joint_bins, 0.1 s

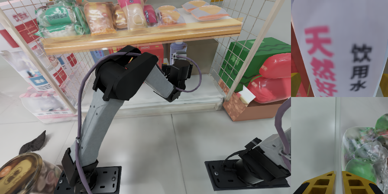R joints -65 78 21 -10 38 37, 7 -503 29, -42 -54 -73, -89 41 21, 5. L joints -49 135 78 52 -40 -1, 472 -123 136, 99 -15 -4, -15 -99 -4, 91. Camera -94 20 481, 71 5 -70, -3 -100 -9

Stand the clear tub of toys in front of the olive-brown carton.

138 112 135 104 130 132 0 124 119 115 131 123 127 248
